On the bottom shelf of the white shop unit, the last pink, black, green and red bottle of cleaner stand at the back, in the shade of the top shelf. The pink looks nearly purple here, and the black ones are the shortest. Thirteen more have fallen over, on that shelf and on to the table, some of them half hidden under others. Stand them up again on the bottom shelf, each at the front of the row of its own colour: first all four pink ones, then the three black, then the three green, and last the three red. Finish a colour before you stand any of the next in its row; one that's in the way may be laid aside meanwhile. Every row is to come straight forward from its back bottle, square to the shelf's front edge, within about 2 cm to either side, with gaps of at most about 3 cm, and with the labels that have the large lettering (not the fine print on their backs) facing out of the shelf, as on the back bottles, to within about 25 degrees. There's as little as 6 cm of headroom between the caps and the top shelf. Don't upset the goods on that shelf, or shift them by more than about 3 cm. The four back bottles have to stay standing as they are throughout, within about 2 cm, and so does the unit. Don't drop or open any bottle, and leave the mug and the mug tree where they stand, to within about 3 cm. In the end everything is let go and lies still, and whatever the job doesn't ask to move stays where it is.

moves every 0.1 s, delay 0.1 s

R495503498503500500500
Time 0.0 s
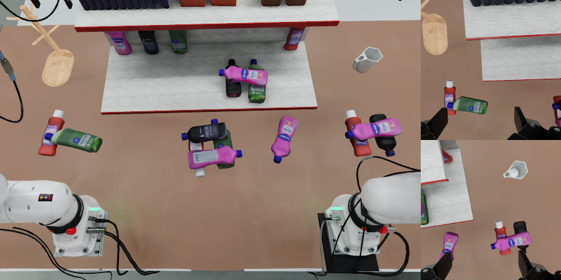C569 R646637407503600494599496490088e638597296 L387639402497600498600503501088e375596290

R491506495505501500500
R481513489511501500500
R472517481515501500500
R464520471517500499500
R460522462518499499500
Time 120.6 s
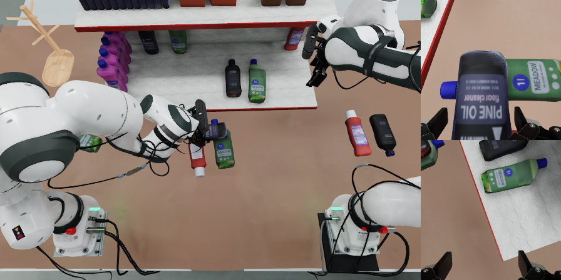C569 R589697387488599507525496597088e633593274 L497751353553584508514501401088e414610296

R470523521505474504500 L503507499502499502500
R470523521505474503500 L502506500502499502500
R469523523506475503500 L501505501501499503500
R467523524506475502500 L500505502501499503500
R466523524506475502500 L500505502501499503500
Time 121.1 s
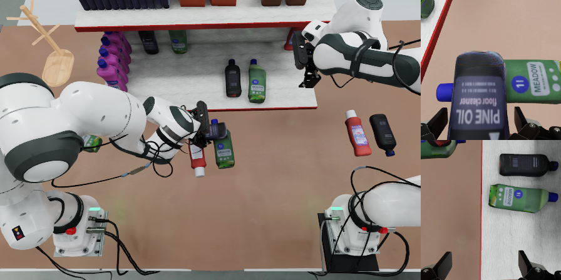C569 R580704391483598511487487598088e631594282 L498752352554584508514501401088e416611297

R465523524506474502500 L500505502501499503500
R463523524507474501500 L500505502
R462523524507474500500 L500504502
R461523524507475500500 L500502502500499500460
R460523524507475499500 L500501502500499500460
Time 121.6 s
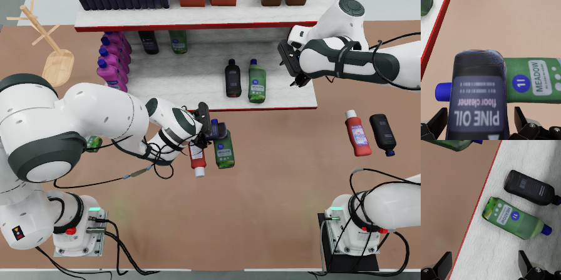C569 R571708395480597513458479588088e628595289 L499753352551585510514503401088e417612297

R460523525508475498500 L500500502500499499460
R460524525508474496500 L500499501500500499460
R459524525509474495500 L499493500500500499460
R458524524509474494500 L499487500500500499460
R456524524509475493500 L499474500
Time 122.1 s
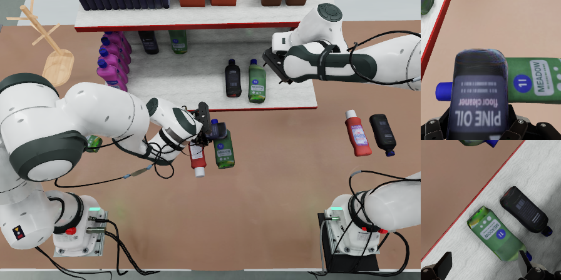C569 R557714401479596517428473564088e623598298 L499753353551585510515502401071e416612297

R455524524509475493500 L499461500
R456522523508477493500 L494448499501502498490
R458521521507479493500 L487436495502505497490
R463519520505482493500 L481433492502507496490
R461519520506482492500 L474432491503509497490
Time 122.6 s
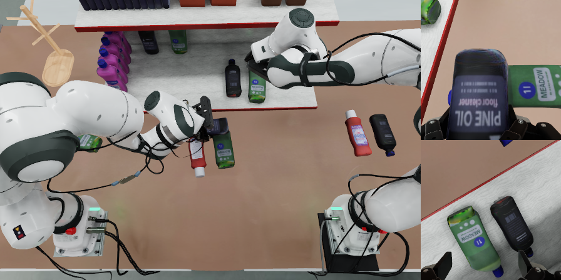C569 R546718405483596521412475540088e618602305 L499746356550586511513505401071e413609296

R458520519506480490500 L469434491504511499490
R467519516504485492500 L473449490503509499490
R465523516503485490500 L470453492504510501490
R465527518504483488500 L468455494506512503490
R468537520504481484500 L465456500508514505490
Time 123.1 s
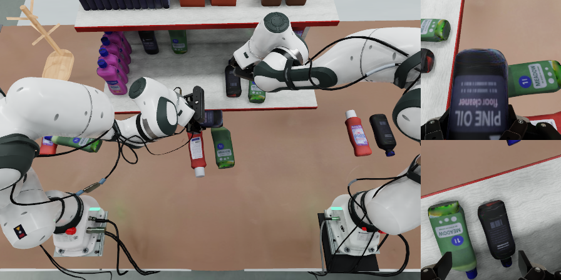C569 R533721408489596525402485516088e611608312 L492729359549586512500514401071e399600289

R470546521504480483500 L462454504510515506490
R479555523502485486500 L459455508512515508490
R486560524501490491500 L457458509513516509490
R492548521500495495500 L457463511513516510490
R495533517500497497500 L457468513513516512490
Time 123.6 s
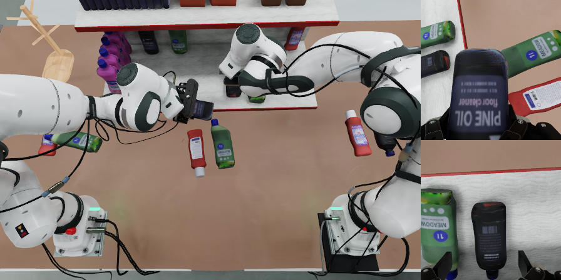C569 R527733412499596527400499498088e603616318 L482719366542589518481528406071e390597285

R494519513 L458473515514516513490
R493510509 L459476517514515513490
R494509506 L461480518515515514490
R495510505 L462483519515515515490
R496512503 L463485520515514515490
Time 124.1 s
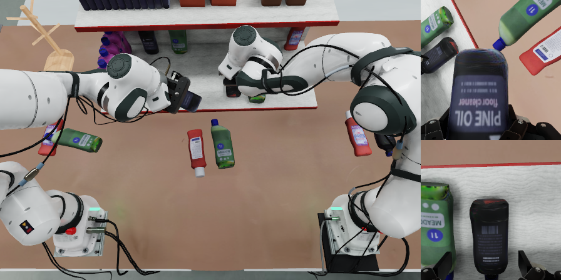C569 R527737415500596527400501496088e600620322 L469714377529591530454541421071e384595284

R496511503 L465486521515514515490
R496508502 L466487523516513515490
R497503502 L468489526516513516490
R497499500 L471490528517512515490
R499497499 L474492531516512515490
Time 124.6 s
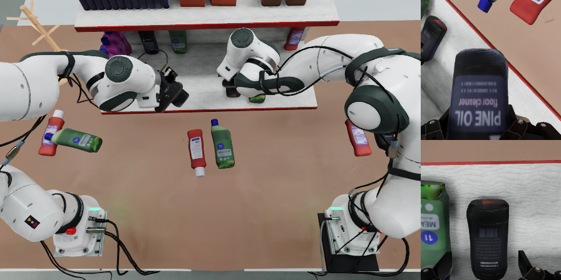C569 R526740416500596527400501496088e599622323 L456714387516589543431542440071e382595286

R500497498 L477494534516511515490
R501497498 L479497537516511515490
R502498498 L480499540516511515490
R502498498 L480501542516510516490
R502498498 L479502545517509517490
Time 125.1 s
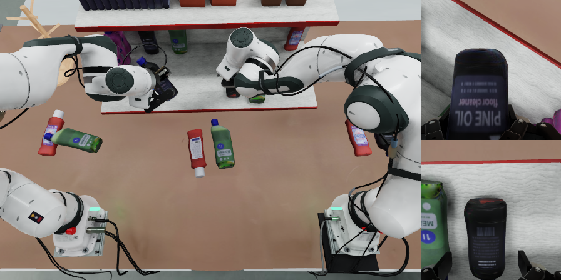C569 R525740416500596527400501496088e599622323 L447717397508581557416536460071e383597291

R502498498 L477502548518508518490
R503498498 L477501550518508517490
R503498498 L477501552518507517490
R503498498 L477501552517507516490
R503498498 L477501553517506515490
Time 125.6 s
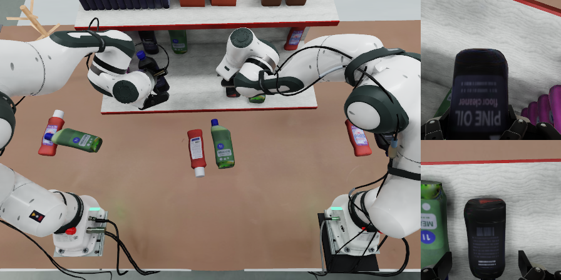C569 R525740416500596527400501496088e599622323 L440723409500572570406524475071e386600299

R503499498 L479501552516505514490
R503500498 L479501552516505513490
R502500498 L481502552515504512490
R502501499 L481502552514504512490
L482502553513503511490
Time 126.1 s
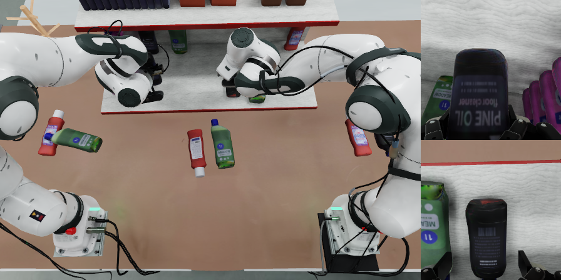C569 R526739415500596527400501496088e600622323 L431731425495560580401509486071e391607311

L483502553513503510490
L486499552512502508490
L489496548510502506490
L492493543509502505490
L494487534508501503490
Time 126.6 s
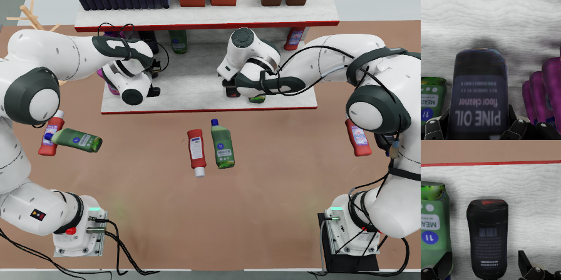C569 R526739415500596527400501496088e600622323 L426738439492553584400501490071e394614321

L496484530508500502490
L497481527507500501490
L498480526507500501490
L497480524506500501490
L497481523506500502490
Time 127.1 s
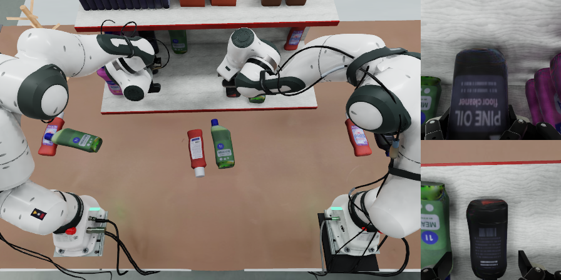C569 R526739415500596527400501496088e600622323 L426739444492552585401501490071e394618325

L497483522505501502490
L497483521505501502490
L497483521505501502490
L497483517504501502490
L497482515504501502490
